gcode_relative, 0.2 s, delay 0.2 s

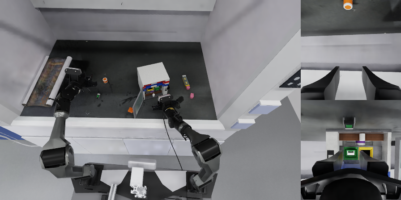R 449 -84 66, 87 33 -38, -35 94 -1, 33. L 469 337 225, 91 -10 -41, 10 99 0, 37. Camera -86 -37 940, 51 2 -86, 6 -100 1

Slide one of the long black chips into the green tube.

T1 G91 G1 X-12.3 Y-5.6 Z-3.4 A-0.1 B0.6 C-0.1 S32.5
T2 G91 G1 X0.0 Y0.0 Z0.0 A0.0 B0.0 C0.0 S37.8
